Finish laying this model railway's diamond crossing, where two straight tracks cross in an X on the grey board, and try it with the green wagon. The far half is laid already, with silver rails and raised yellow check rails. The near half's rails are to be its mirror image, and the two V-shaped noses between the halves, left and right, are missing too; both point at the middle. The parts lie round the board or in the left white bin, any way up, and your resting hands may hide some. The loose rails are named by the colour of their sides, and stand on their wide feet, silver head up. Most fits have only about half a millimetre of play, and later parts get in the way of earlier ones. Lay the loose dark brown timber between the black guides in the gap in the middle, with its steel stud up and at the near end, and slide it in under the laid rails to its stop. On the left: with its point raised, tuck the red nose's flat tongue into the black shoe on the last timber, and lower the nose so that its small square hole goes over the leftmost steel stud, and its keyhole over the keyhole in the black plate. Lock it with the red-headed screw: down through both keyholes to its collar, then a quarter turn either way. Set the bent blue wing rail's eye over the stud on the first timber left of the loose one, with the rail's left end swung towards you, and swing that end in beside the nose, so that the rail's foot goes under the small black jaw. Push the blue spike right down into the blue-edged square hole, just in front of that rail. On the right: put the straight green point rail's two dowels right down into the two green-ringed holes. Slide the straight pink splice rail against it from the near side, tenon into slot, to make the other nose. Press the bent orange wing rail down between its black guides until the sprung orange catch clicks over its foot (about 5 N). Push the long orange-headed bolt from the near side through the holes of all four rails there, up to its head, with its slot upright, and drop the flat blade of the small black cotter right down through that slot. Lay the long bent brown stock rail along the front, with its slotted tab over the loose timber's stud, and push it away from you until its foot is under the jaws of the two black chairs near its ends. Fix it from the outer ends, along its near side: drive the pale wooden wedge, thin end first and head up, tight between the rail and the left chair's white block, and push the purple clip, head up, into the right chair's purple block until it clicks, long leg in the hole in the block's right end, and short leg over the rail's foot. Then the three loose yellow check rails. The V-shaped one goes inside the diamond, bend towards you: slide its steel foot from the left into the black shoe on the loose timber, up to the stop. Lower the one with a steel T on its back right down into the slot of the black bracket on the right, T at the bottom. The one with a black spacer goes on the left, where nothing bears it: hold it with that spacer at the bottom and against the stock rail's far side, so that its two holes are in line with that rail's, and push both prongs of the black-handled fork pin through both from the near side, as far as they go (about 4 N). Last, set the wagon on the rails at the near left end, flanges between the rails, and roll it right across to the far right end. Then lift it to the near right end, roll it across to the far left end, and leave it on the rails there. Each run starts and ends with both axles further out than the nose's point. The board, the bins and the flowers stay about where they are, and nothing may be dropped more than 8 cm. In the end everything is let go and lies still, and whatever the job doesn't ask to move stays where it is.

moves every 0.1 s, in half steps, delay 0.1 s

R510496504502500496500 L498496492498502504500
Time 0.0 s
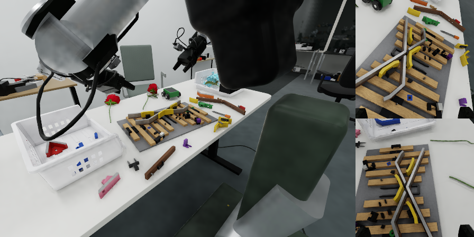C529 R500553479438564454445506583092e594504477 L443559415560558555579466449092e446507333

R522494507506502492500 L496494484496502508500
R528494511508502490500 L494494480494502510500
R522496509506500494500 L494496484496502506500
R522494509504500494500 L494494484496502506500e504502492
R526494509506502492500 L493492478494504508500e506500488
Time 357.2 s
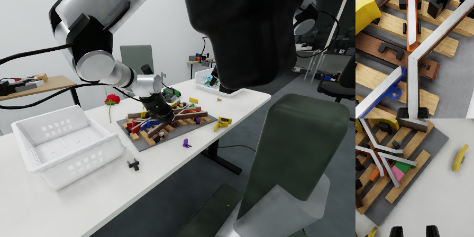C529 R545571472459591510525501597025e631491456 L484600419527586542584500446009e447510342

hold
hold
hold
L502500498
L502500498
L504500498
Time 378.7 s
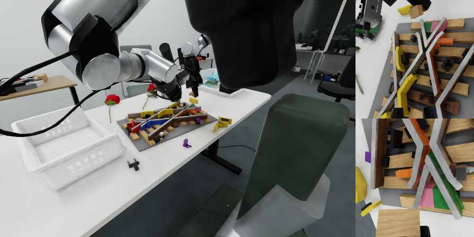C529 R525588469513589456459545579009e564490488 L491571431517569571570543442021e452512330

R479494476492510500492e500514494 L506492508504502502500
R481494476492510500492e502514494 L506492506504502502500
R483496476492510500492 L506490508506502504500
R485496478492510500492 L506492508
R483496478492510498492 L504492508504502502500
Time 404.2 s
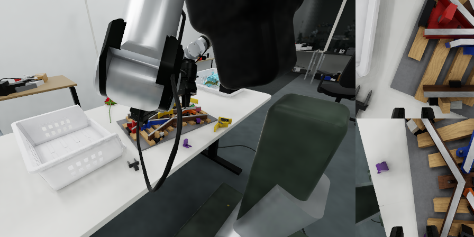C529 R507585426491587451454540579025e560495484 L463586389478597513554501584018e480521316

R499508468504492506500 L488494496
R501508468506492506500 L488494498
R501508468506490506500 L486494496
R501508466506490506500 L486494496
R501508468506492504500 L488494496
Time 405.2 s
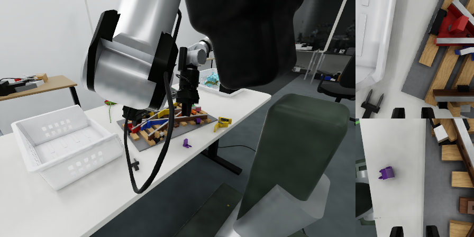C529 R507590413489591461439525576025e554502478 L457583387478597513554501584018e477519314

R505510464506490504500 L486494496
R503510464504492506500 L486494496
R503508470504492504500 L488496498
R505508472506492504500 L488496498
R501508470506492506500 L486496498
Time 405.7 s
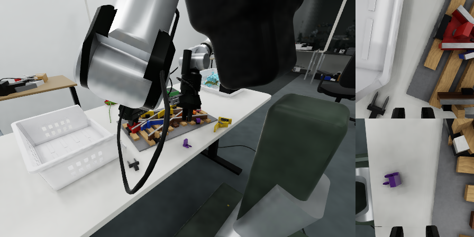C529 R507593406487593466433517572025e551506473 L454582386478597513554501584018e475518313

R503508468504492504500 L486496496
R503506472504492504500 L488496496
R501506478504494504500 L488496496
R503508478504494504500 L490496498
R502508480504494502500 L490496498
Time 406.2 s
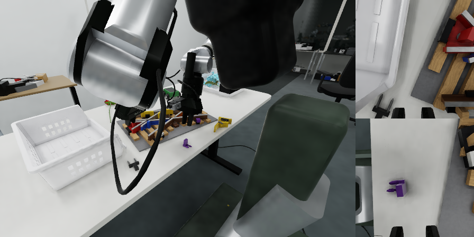C529 R508594400484594470428510568025e549509469 L452581385478597513554501584018e474517312

R502504486 L494498500
R500502488502498502500 L494498500
R502504490504496504500 L494498500
R504506486504496502500 L492498498
R502504484502496502500 L492498498
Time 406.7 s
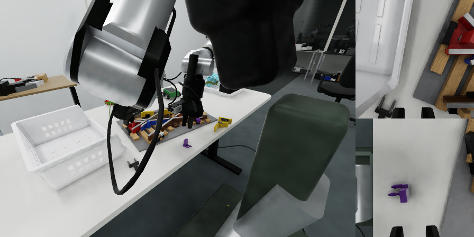C529 R508596398483595473425506566025e548511466 L450581384478597513554501584018e473516312

R502504486 L492498500
R502504490502498502500 L494498500
R502504490504498502500 L494498500
R502504488502496502500 L492498500
R502504490 L492498500
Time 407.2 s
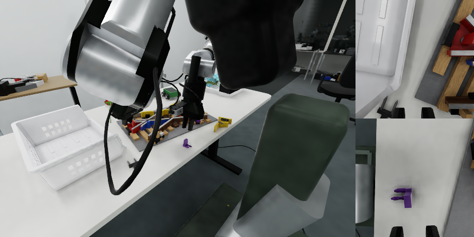C529 R508596395482595474423503564025e547512464 L449580384478597513554501584018e473516311

R502504490502498502500 L494498500
R500502490504496502500e506512486 L494498500e506504502
R502502488 L494498500
R500504488500498502500 L496498500
R500504490502498502500 L496498498
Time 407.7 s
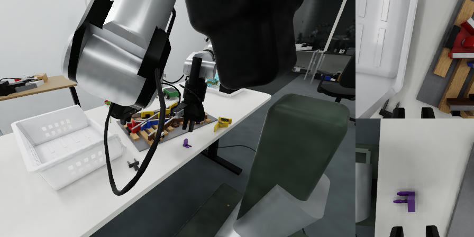C529 R508597393481595476422500562025e547514462 L448580383477596513554501584018e473516311

R502504490502498502500 L494498498
R502502492 L496500498
R502502496 L498500500
hold
hold
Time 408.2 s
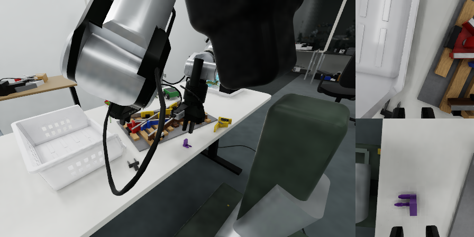C529 R508597392480595477421499561025e547515460 L447580383478597513554501584018e473516311

hold
R500512496
R498522494
R496526492
R496524490
R496524490
R496522490e512516482
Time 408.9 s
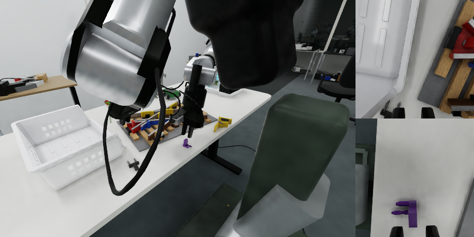C529 R507603391480595477421499561025e547517457 L447580383477597513554501584018e473516311

R498514494e514514486
R500512494
R498514496
R498510494
R498506494
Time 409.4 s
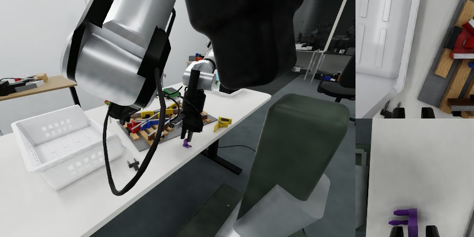C529 R506607390481595477421499561025e549519454 L447580383477597513554501584018e473516311

R498504496
hold
R502500498498498500475
R500500498498498500475e510506498
R500500500500500500489e510506498
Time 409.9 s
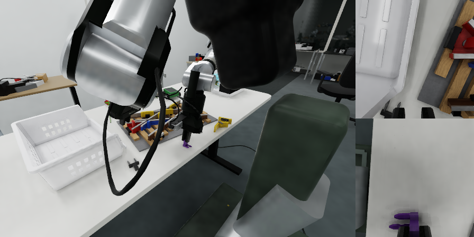C529 R506607389481595476420499561010e548519453 L447580383477597513554501584018e473516311

R502502500500502500491
R500500500500500500491
R500500500500498500491
R500492500
R500482502
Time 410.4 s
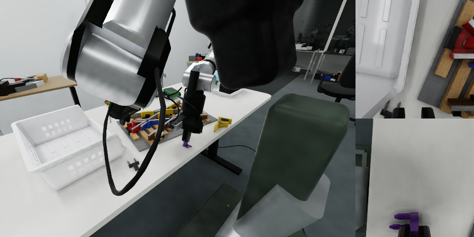C529 R506607389481595476421499561010e549520453 L447580383477597513554501584018e473516311

R498464500
R498452502
R496468500
R496490502
hold
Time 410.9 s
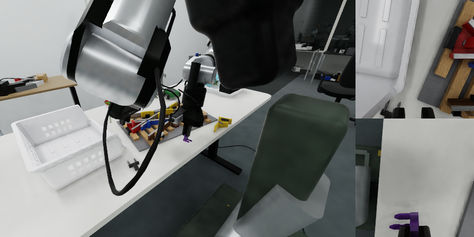C529 R506600389481595476420499560010e549518456 L447580383477597513554501584018e473516311

hold
hold
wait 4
R504500504500508500491
R506498508500516500491
R512498516500526498491
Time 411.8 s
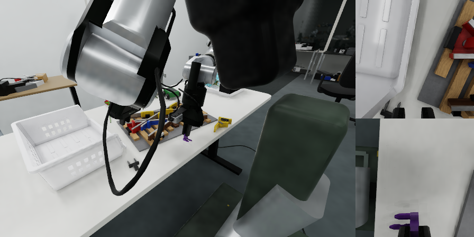C529 R506600390480595477423499564010e550519456 L447580383477597513554501584018e473516311

R517496522498534498491
R512498514498522500491
R512500514500520500491
R514496520500530498491
R514498516500522498491
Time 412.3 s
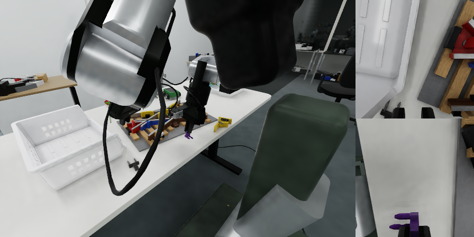C529 R509599394475595482441500580010e558521457 L447580383477597513554501584018e473516311

R512498514500520500491
R514494520500528500491
R514496516500522498491
R514496516500522498491e538510495
R514494520498528500491e544510493
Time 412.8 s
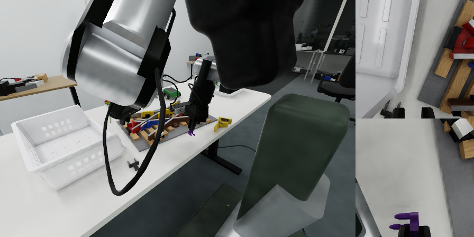C529 R512598399473595488459500591010e565522458 L447580383477597513554501584018e473516311

R518498516498524500491
R516498518500522498491
R516494520500528498491
R514496518500524500491
R516496516500522500491
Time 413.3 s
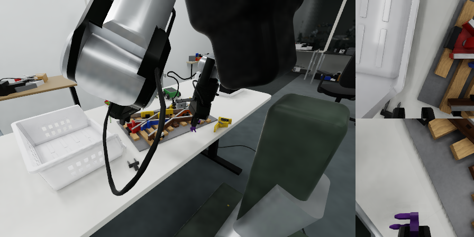C529 R516596404471595494481500598010e574524456 L447580383477597513554501584018e473516311

R517494522500528500491
R514496518498524498491
R516496518500522498491
R516494520500526500491
R514496516500522500491
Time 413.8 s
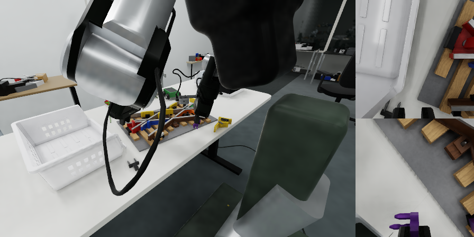C529 R519595409471596501504500600010e580524455 L447580383477597513554501584018e473516311

R514496518500524498491
R517494522500528500491
R514496518500524500491
R516498518498524498491
R514496520498528500491
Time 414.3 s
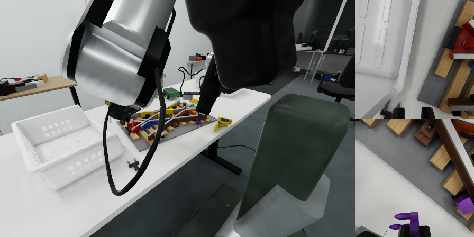C529 R523594414472596507526501597010e586524454 L447580383477597513554501584018e473516311

R514498518500522500491e528502483
R516498518500522498491e528502479
R518496520500530498491
R512496514500524500491
R512498514500524500491
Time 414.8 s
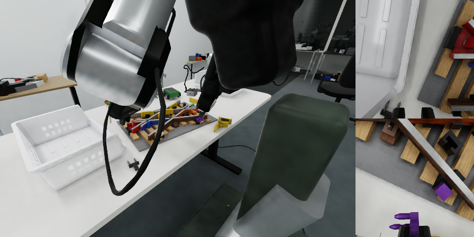C529 R526593419475596513548500588010e593524450 L447580383477597513554501584018e473516311

R515498522500530500491
R512498514500520498491
R512498516500522498491
R514498520498534500491
R508498512500522500491
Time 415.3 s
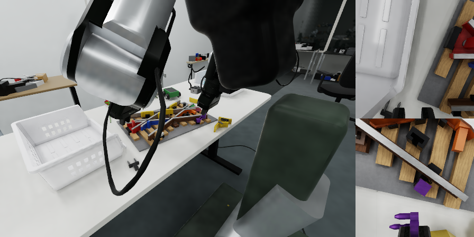C529 R530592424480596519567500574010e596524447 L447580383477597513554501584018e473516311

R508500510500522500491
R510500516498532500491
R514502520500536500491
R512502518500536500491e515504466
R512506516498536498491e513504462
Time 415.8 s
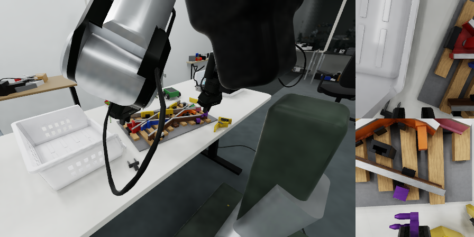C529 R533592429485596524585500553010e599524443 L447580383477597513554501584018e473516311

R512508514498538498491
R508504508500522500491
R506506506500520500491
R506508510500528500491
R504506508500522498491
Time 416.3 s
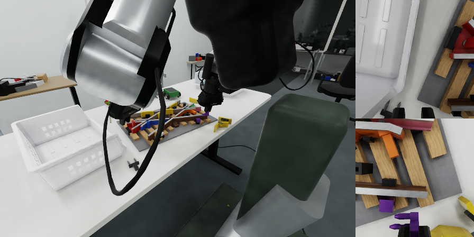C529 R535593432492596526596500529010e601525437 L447580383477597513554501584018e473516311

R500508502500510500491
R498512502e502502486
R498514502
R498512500
R498510500
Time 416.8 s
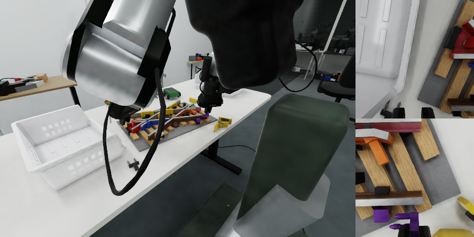C529 R535596433495596527598499522010e601526434 L447580383477597513554501584018e473516311

R498510502
R498510502
R496508502
R496508502
R496508502
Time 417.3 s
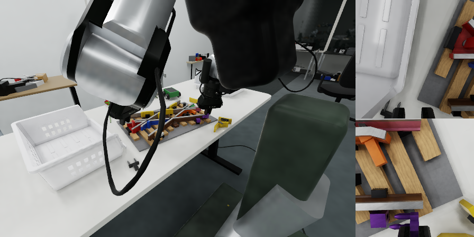C529 R535598434495596527598499522010e601526434 L447580383477597513554501584018e473516311

R496508502
R496508502
R496510502
R496510500e498502490
R496508500e498502490
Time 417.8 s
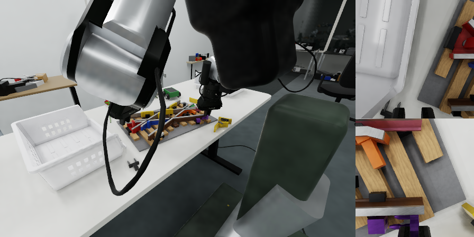C529 R535600435495596527598499522010e600526434 L447580383477597513554501584018e473516311

R498506498
hold
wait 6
R498500502
R496502504
R494502504498498500491
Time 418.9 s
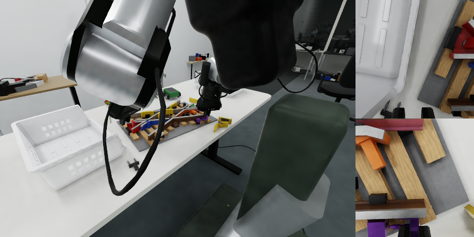C529 R535601435495596527598499522010e600526433 L447580383477597513554501584018e473516311

R494502502
R494500502
R496500500
R494500500
R496500500
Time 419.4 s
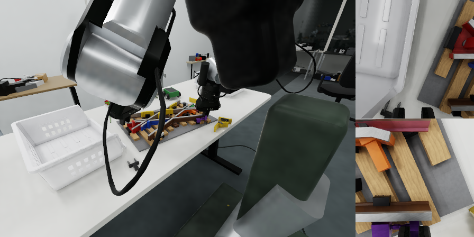C529 R533602435494596526597500523010e599527434 L447580383477597513554501584018e473516311

R496500500
R494500500
R494500498
R494498498
R492500498
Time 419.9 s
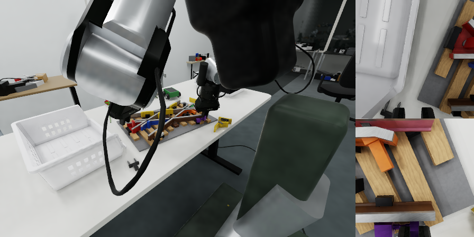C529 R532602435495596526597499522010e598527434 L447580383477597513554501584018e473516311

R490500498
R490500498
R490500498
R494500498
R494500498
